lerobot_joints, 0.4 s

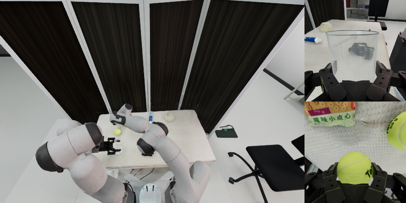R joints 46 58 -5 -69 46 149 66, 604 353 79, 12 55 -83, -98 21 0, 60. L joints -22 5 60 -158 -61 100 118, 309 248 146, 21 -90 -38, -97 -23 1, 71. Camera -122 -7 1097, 71 -3 -71, -3 -100 1
{"right_j1.pos": 45.8, "right_j2.pos": 58.4, "right_j3.pos": -4.6, "right_j4.pos": -69.3, "right_j5.pos": 46.4, "right_j6.pos": 149.0, "right_j7.pos": 65.9, "right_grip.pos": 71, "left_j1.pos": -21.7, "left_j2.pos": 4.5, "left_j3.pos": 59.7, "left_j4.pos": -157.7, "left_j5.pos": -61.1, "left_j6.pos": 99.7, "left_j7.pos": 117.9, "left_grip.pos": 84}

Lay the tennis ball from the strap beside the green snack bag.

{"right_j1.pos": 46.0, "right_j2.pos": 66.3, "right_j3.pos": -5.9, "right_j4.pos": -58.5, "right_j5.pos": 43.8, "right_j6.pos": 146.5, "right_j7.pos": 70.4, "right_grip.pos": 24, "left_j1.pos": -17.2, "left_j2.pos": 13.7, "left_j3.pos": 57.1, "left_j4.pos": -159.0, "left_j5.pos": -66.8, "left_j6.pos": 88.2, "left_j7.pos": 127.4, "left_grip.pos": 37}
